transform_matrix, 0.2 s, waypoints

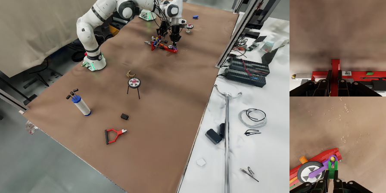R 537 -4 86, 22 -32 -92, 87 -36 33, 13. L 337 90 41, 0 -71 -71, 100 0 0, 14. Camera 855 -1124 852, -29 49 -82, 87 49 -2
right matrix: 0.436 0.873 0.218 0.537 0.876 -0.357 -0.324 -0.004 -0.205 0.332 -0.921 0.086; gripper: 0.013
left matrix: 0.000 1.000 -0.003 0.337 0.709 -0.002 -0.705 0.090 -0.705 -0.002 -0.709 0.041; gripper: 0.014

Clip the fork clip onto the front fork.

right matrix: 0.436 0.873 0.218 0.539 0.876 -0.357 -0.325 -0.002 -0.206 0.332 -0.920 0.085; gripper: 0.000
left matrix: -0.002 1.000 -0.004 0.337 0.709 -0.002 -0.706 0.090 -0.706 -0.004 -0.709 0.041; gripper: 0.000
